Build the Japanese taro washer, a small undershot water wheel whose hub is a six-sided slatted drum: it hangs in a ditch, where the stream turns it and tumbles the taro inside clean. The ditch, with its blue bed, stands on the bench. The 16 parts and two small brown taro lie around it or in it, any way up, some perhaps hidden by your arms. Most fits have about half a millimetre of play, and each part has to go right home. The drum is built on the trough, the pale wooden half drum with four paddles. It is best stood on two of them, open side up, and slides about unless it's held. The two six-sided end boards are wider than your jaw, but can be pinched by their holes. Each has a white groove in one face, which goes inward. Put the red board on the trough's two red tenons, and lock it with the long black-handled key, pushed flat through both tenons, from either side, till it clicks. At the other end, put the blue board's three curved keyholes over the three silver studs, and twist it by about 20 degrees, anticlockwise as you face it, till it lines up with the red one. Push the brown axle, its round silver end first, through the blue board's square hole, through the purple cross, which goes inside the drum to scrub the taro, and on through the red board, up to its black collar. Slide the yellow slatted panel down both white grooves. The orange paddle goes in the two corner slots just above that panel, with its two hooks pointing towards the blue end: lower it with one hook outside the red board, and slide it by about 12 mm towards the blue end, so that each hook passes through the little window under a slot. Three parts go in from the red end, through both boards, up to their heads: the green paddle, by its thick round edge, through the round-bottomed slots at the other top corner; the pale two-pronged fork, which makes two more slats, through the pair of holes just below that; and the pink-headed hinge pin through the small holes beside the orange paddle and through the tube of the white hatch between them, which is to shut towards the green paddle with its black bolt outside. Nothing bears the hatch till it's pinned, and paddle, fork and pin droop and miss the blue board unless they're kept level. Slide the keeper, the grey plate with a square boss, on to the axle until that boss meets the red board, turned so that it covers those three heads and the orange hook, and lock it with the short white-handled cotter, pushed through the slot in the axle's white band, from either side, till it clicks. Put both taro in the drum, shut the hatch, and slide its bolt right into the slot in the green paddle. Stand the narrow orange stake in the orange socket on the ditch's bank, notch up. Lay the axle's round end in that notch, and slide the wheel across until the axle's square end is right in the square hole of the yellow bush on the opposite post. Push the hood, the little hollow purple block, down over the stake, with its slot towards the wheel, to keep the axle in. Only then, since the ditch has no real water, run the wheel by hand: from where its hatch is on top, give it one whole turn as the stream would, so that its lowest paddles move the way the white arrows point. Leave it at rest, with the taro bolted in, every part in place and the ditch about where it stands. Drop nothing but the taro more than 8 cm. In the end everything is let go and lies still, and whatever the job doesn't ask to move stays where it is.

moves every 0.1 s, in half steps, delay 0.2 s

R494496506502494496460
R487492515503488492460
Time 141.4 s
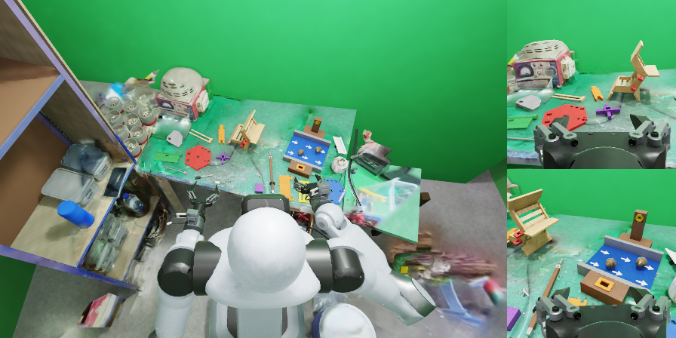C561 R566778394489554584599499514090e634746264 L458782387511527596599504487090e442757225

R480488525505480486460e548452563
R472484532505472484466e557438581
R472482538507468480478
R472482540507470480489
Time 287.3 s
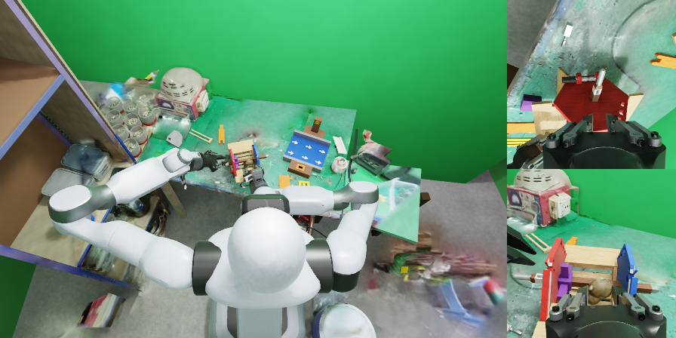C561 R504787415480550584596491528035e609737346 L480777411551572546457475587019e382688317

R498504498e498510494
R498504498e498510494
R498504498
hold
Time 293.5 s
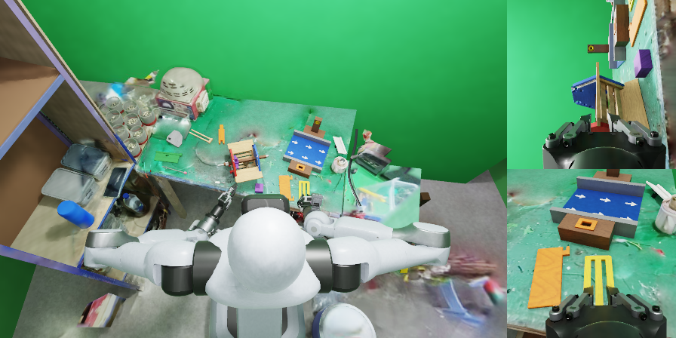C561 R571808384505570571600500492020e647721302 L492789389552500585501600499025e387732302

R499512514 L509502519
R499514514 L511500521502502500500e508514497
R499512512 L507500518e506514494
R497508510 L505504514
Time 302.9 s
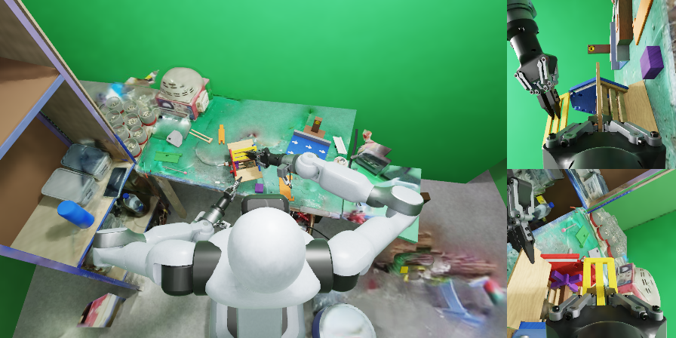C561 R499769415417537542486414549012e633722332 L497789397553500585500600500006e390737303

hold
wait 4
R500504498
R502508496
R502512494
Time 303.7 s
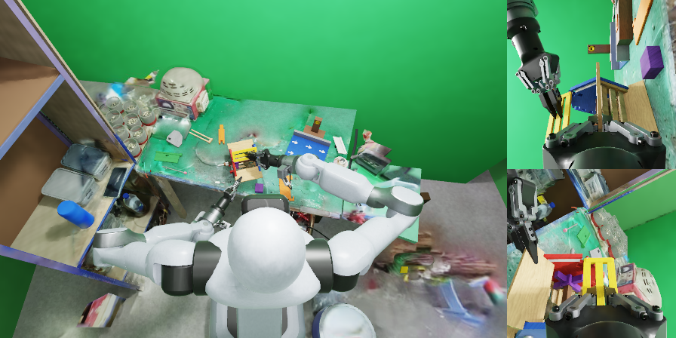C561 R499769414417537542486414549012e634722332 L497789397553500585500600500006e390737303

R502510494
R501512492
R503510492
R502508496
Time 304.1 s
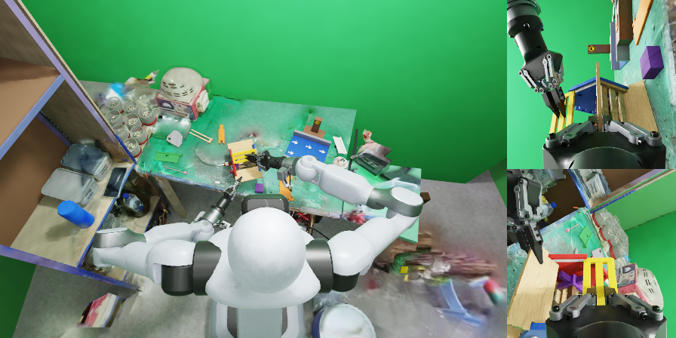C561 R499772413417537542486414549012e634723331 L497789397553500585500600500006e390737303

hold
hold
hold
hold
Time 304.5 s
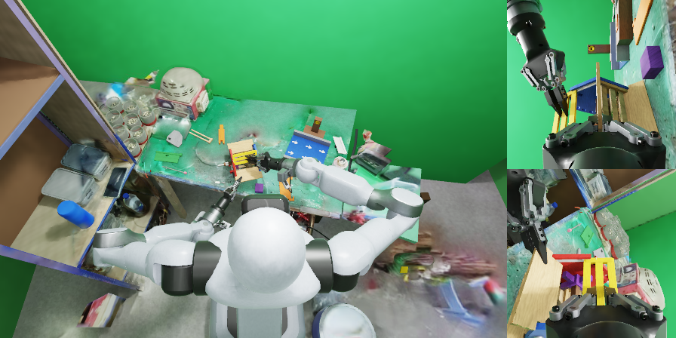C561 R499773412417537542486414549012e634723331 L497789397553500585500600500006e390737303

hold
R502510494502500500508
R503522488
R507532482
R507530484
R505522488
R503516490
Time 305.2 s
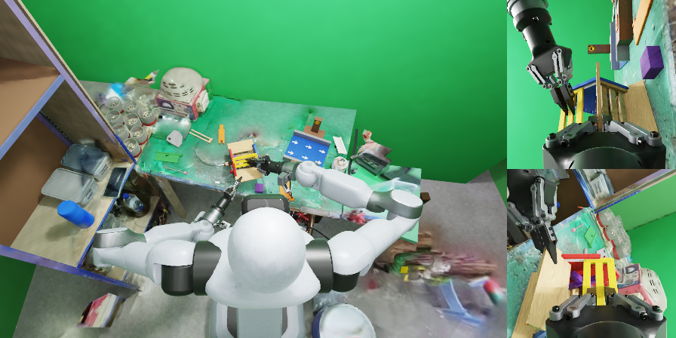C561 R500777410417536542486413548012e634724330 L497789397553500585500600500006e390737303

R505514492
R503514492
R504512494
R504512494
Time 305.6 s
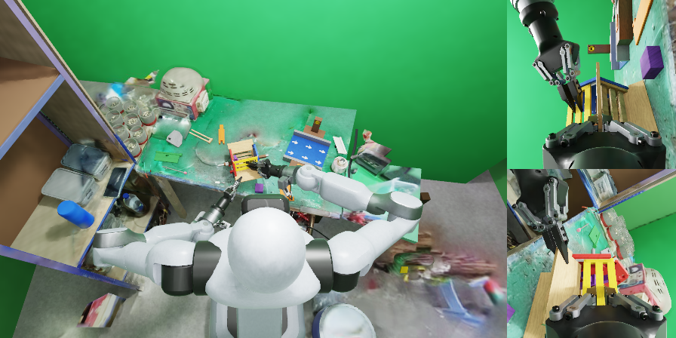C561 R500781408417537542486413548012e635725329 L497789397553500585500600500006e390737303

R504514494
R504514494
R504508496
R504506498
